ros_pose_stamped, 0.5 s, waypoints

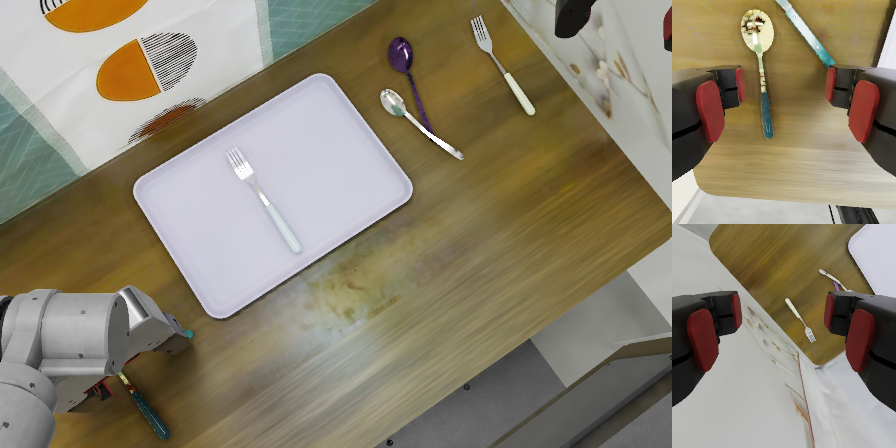R 380 -387 330, -1 3 -100, 67 74 2, 106. L 416 343 46, 1 3 -100, 0 -100 -3, 106. Camera 222 128 1032, 20 -14 -97, -56 -83 0
right_pose: {position: {x: 0.3798, y: -0.3872, z: 0.3296}, orientation: {x: -0.357, y: -0.934, z: -0.014, w: 0.011}}
right_gripper: {position: 0.1060}
left_pose: {position: {x: 0.4160, y: 0.3430, z: 0.0460}, orientation: {x: -1.000, y: -0.002, z: -0.005, w: 0.016}}
left_gripper: {position: 0.1060}

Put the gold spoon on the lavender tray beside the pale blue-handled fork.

right_pose: {position: {x: 0.3799, y: -0.3875, z: 0.3297}, orientation: {x: -0.358, y: -0.934, z: -0.013, w: 0.011}}
left_pose: {position: {x: 0.3866, y: 0.3764, z: 0.0466}, orientation: {x: -0.999, y: -0.051, z: -0.003, w: 0.005}}
